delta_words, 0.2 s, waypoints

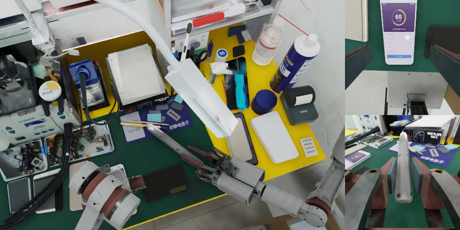R 45 751 208, -78 35 51, 59 13 80, 21. L -133 735 103, -3 100 7, 94 0 34, 78. Camera 808, 0 92 39, 100 0 0

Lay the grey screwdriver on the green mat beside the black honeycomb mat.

R left 12 down 8 tipaway 1 ccw 13 tipright 4 close 12 L left 1 down 30 near 8 tipnear 3 tipright 1
